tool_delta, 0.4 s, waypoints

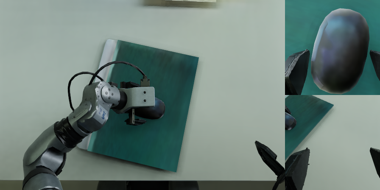R 284 520 19, -35 60 72, 92 9 38, 80. L 0 666 111, 57 82 0, 2 -2 -100, 79. Camera 702, 0 98 21, 100 0 0

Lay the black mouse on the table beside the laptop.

R504460543517491480500 L491481432509505493501
